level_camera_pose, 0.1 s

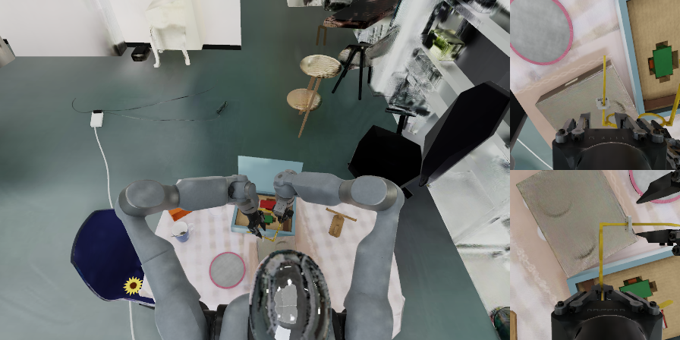R 136 1105 588, 1 100 -1, -91 1 40, 5. L 48 1069 516, 31 94 -13, 40 0 92, 39. Camera 1258, 1 78 63, 100 -1 0
R534776397501600499409501540005 L512767379531594487540500592039

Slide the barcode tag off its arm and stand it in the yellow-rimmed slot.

R534776397500600499409500541000 L512767379531594486540500592038
